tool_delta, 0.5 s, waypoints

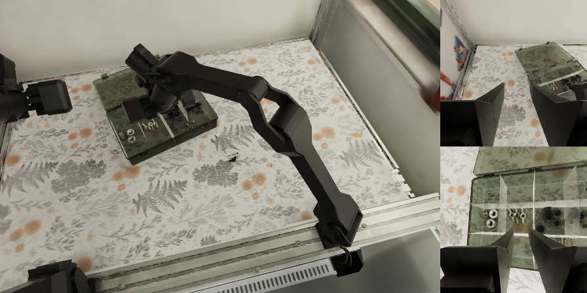R -184 612 503, -37 89 28, 84 19 51, 20. L -392 434 392, -16 67 73, 98 1 21, 35. Camera 716, 0 84 54, 100 0 0

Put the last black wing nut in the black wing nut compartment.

R491508479497499508499 L500500500500499499501
